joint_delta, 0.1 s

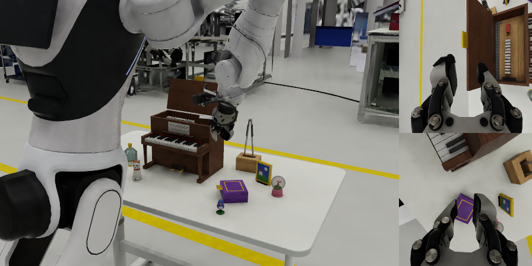R joints 42 -58 -78 -119 1 4 5, 350 -184 180, 24 34 -91, 91 -41 8, 25. L joints 9 -37 -16 -101 47 -38 -23, 497 79 384, 37 -70 -61, -86 -1 -51, 33. Camera -658 -730 565, 81 50 -31, 52 -85 0

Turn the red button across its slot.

R534424561539525436565501 L500500500500500500500501
